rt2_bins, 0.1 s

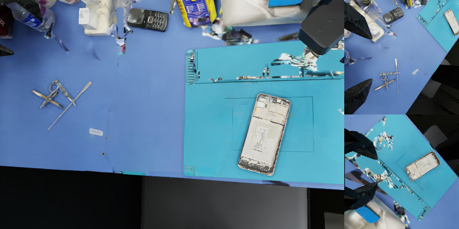R 345 -288 130, -19 19 -96, 71 70 0, 60. L 387 329 149, -28 -29 -92, -67 74 -3, 95. Camera 156 -204 848, 9 28 -96, 2 -96 -28

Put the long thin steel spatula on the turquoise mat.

0 119 129 122 121 119 162 94 121 128 122 134 120 93 0
